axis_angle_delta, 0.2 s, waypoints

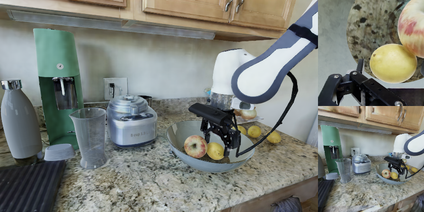R 469 249 46, -2 -1 -100, 99 11 -2, 87. Camera 97 650 370, 87 -38 -32, -39 -92 5

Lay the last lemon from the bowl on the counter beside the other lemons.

position: 0.0 -0.1 -1.0; rotation: 0.35 -0.87 -0.35 1.6; gripper: 8.7
